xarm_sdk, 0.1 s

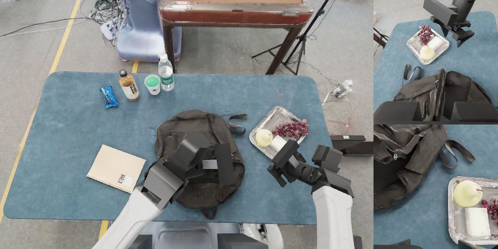R 343 -361 122, 50 33 -80, 70 -69 16, 73. L 341 -86 265, 26 -72 -65, -96 -10 -27, 8. Camera 206 -7 878, 38 -1 -92, -2 -100 0
right.set_servo_cartesian([343.4, -360.7, 122.1, 169.0, -35.3, 51.8])
right.set_gripper_position(835)
left.set_servo_cartesian([341.1, -86.3, 265.1, -157.3, -45.6, -100.7])
left.set_gripper_position(94)

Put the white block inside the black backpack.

right.set_servo_cartesian([364.9, -403.4, 133.1, 170.1, -35.6, 47.8])
right.set_gripper_position(843)
left.set_servo_cartesian([341.1, -86.3, 265.1, -157.4, -45.6, -100.7])
left.set_gripper_position(40)
